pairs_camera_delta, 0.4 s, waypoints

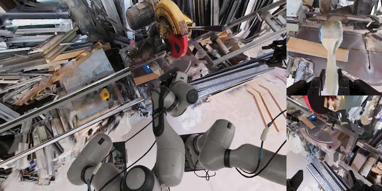R 632 -219 904, -64 -7 77, 41 -88 26, 89. L 137 -99 1081, -25 -30 92, 85 -52 6, 28. Camera 1195, -1 -29 -96

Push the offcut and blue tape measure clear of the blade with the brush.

R: position x=+0 y=+0 z=+0 | L: position x=-186 y=+7 z=-11 rotation rx=-0.7 ry=-8.7 rz=-25.6 grip=-28
